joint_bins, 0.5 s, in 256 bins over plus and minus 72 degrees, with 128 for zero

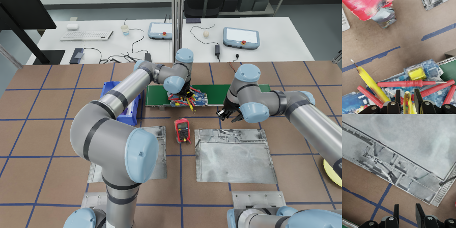R joints 92 -91 113 -112 -90 153, 450 -221 187, 0 0 -100, -49 87 0, 26. L joints -111 -125 -75 -70 91 -181, 616 -15 122, 0 0 -100, 36 93 0, 22. Camera 48 39 930, 50 1 -87, -1 -100 -1

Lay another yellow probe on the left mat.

128 128 128 128 128 128 77 128 128 128 128 128 127 0
